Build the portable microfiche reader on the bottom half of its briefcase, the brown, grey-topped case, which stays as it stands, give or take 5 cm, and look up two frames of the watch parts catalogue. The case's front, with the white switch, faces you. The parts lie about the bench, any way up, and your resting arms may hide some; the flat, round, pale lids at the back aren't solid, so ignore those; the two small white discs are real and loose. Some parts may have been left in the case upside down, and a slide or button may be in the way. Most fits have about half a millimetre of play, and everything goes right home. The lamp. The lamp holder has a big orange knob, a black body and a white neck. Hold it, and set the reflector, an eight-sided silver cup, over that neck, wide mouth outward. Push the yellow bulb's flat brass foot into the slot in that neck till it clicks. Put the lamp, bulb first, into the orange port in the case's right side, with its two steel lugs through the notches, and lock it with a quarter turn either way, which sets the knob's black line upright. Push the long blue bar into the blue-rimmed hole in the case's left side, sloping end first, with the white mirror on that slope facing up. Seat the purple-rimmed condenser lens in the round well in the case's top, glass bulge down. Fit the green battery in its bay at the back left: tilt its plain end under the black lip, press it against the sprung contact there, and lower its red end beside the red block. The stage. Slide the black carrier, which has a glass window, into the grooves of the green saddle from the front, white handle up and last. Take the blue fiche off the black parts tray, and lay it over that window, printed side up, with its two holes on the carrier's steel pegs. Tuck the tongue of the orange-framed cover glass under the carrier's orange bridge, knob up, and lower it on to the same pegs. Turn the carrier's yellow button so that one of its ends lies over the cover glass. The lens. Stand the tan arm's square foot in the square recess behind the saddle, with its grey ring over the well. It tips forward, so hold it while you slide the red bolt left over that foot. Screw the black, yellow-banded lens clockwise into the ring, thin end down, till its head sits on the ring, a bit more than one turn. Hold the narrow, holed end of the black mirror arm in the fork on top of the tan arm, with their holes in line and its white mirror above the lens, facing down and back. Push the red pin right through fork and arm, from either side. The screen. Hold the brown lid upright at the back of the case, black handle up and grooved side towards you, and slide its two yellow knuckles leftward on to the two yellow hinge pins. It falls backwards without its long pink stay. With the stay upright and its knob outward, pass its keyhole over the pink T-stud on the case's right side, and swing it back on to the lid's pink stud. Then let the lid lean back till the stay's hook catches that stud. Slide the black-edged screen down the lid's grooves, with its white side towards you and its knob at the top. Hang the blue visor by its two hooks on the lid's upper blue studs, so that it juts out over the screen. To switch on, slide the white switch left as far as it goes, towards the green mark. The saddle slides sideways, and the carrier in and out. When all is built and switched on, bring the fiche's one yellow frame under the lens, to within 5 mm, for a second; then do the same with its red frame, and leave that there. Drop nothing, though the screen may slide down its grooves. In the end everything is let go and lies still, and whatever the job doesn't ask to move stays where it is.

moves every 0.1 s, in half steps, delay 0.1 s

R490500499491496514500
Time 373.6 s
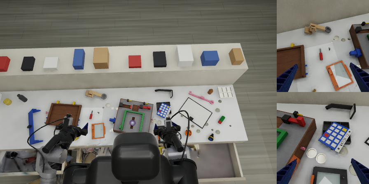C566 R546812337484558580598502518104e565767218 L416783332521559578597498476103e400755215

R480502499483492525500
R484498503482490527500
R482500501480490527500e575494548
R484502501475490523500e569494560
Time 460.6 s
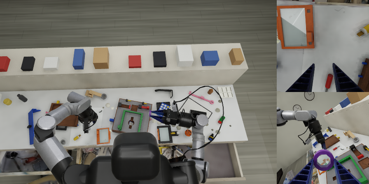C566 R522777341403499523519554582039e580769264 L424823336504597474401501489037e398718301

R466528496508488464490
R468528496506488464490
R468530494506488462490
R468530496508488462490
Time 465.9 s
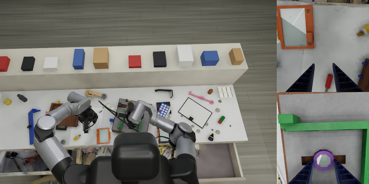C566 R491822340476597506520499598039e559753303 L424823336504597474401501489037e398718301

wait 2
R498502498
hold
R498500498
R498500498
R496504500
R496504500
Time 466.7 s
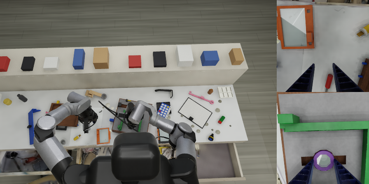C566 R491823340476597506520498598039e560754302 L424823336504597474401501489037e398718301

R498502500
hold
hold
R498502500
hold
R500500500
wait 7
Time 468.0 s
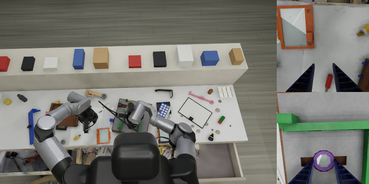C566 R491823340476597506519498598039e559754302 L424823336504597474401501489037e398718301

R500500500500500500514
R500500500500500500508
R500500500500500500505
hold
hold
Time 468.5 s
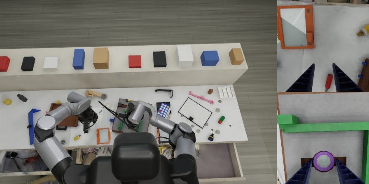C566 R491823340476597506519498598046e560753302 L424823336504597474401501489037e398718301

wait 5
R506478498
R512454497
R530444496500510500500
R548446493498518498500
R563470487496526496500
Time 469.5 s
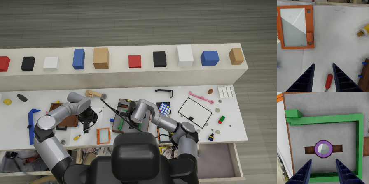C566 R496815338477597507524499597046e564752303 L424823336504597474401501489037e398718301

R565488488496530498500e556486493
R547500489496520498500e546482499
R547498491498520496488
R557498487496528498488
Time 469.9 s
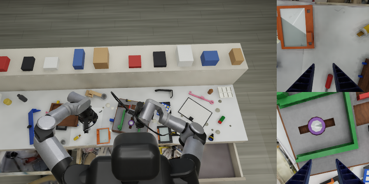C566 R508812336481598508542501591044e574749302 L424823336504597474401501489037e398718301

R549500491496520498493
R547498489496522498500e540478494
R559496487496530498500e551472491
R550498493498520496500
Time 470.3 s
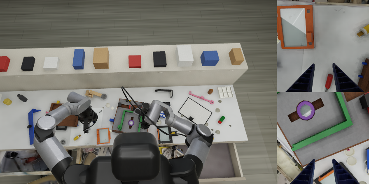C566 R520812334485598508559503581035e582747299 L424823336504597474401501489037e398718301

R545500488496520498500
R559498485494528498500
R549500491496522496500e537476490
R547498491496522498500e537470490
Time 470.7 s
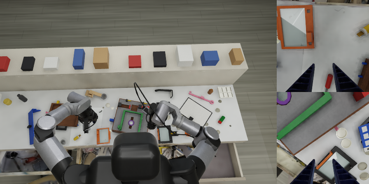C566 R530812332488599508571503570035e589745296 L424823336504597474401501489037e398718301

R561496487496528496500
R549500491496522496500
R545500488496520498500
R561498487496528498500
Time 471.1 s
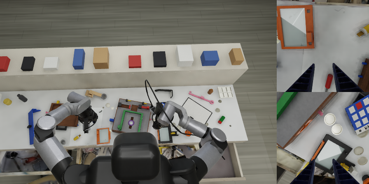C566 R541811330492599507583503556035e596740292 L424823336504597474401501489037e398718301

R549498489496522498500e533472482
R545498488496522498500e529470484
R561498487496528496500
R549500491496522496500
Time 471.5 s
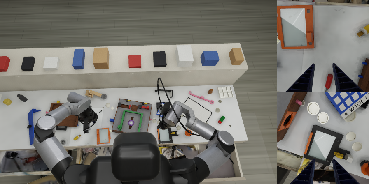C566 R552811328495600505592502539035e603735288 L424823336504597474401501489037e398718301

R547500491496522498500
R561498487496530498500
R551500491496524496500
R541508490496518498500
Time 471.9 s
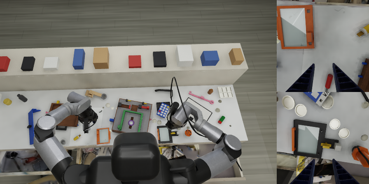C566 R564811326498600503598501522035e608732282 L424823336504597474401501489037e398718301

R543514490496520498500
R547514491496522498500
R526508493498514500500
R514516497500506498500
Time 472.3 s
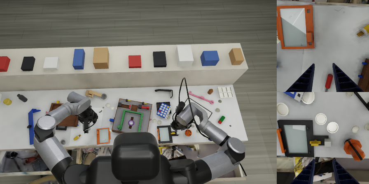C566 R572813324500600501600500509035e610730279 L424823336504597474401501489037e398718301

R504522498
R502524496
R502518498
R502516498498502500500
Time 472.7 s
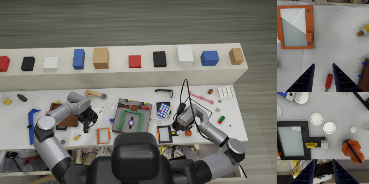C566 R573816324501600501600499507035e610731278 L424823336504597474401501489037e398718301

R502516498
R502514500
R500514498
R500512498
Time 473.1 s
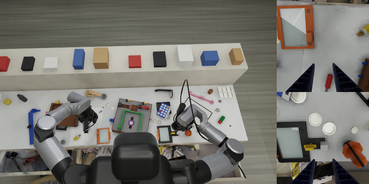C566 R574819324501600500600499506035e610732278 L424823336504597474401501489037e398718301

R500506498
hold
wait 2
R500506500
R500512500
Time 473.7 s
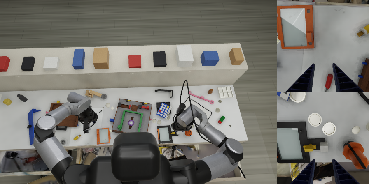C566 R574820324501600500600499506035e609733278 L424823336504597474401501489037e398718301

R500516500
R502516500
R502514498
R500514498
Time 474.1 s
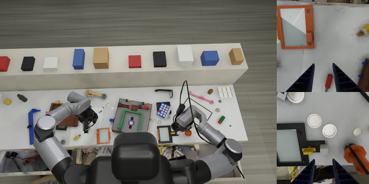C566 R574823324501600500600499506035e609735278 L424823336504597474401501489037e398718301

R500510500
R500510500
R500512500
R500514498
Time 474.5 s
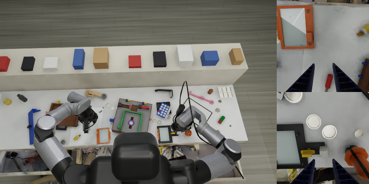C566 R574825324501600500600499506035e608736278 L424823336504597474401501489037e398718301

R502514498
R500514500502500498500
R500510500
R498510498
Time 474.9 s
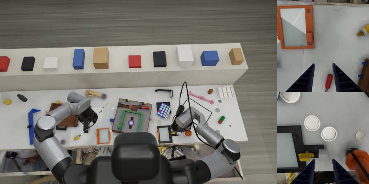C566 R574828324502600501600498506035e608737278 L424823336504597474401501489037e398718301

R500512500
R500514498
R500514498
R500514498
